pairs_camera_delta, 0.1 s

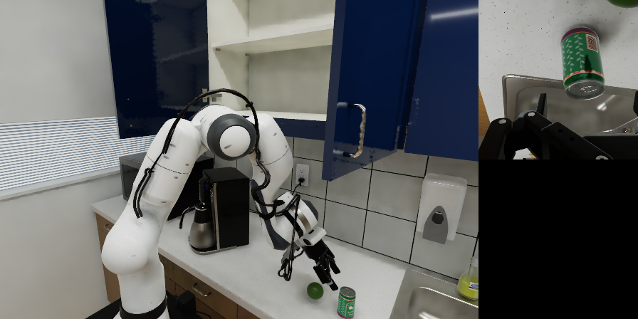R 333 415 903, 55 83 -6, 42 -22 88, 88. Camera 742, 0 -97 -24

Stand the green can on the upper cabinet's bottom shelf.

position x=+6 y=-3 z=-1 rotation rx=-0.6 ry=+0.7 rz=-1.1
